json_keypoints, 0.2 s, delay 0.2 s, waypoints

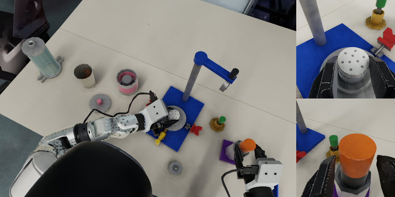R 327 -205 108, 83 49 -27, 51 -86 0, 45. L 325 13 50, 72 -59 -37, -63 -77 1, 34. Camera 92 -37 697, 34 21 -92, 52 -85 0
{"right": {"points": [227.2, -264.1, 140.8, 309.8, -177.1, 108.1, 343.2, -233.4, 108.3]}, "left": {"points": [239.1, 83.8, 95.1, 307.8, -8.1, 50.6, 342.1, 33.9, 49.9]}}

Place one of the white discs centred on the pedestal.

{"right": {"points": [229.1, -262.5, 140.6, 310.8, -174.3, 108.9, 344.7, -230.1, 108.4]}, "left": {"points": [239.5, 84.1, 95.4, 309.8, -5.3, 50.6, 339.9, 31.2, 50.0]}}
